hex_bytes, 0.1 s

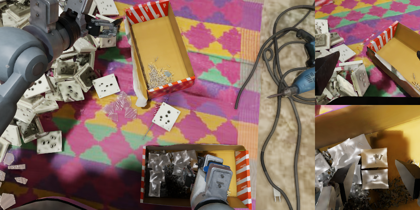R 120 722 -10, 7 94 34, 97 1 -23, 58. L -136 557 395, 38 58 72, 88 2 -48, 101. Camera 779, 0 97 24, 100 0 0

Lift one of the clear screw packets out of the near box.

7FD7F78018008008006FC800800800800800800000
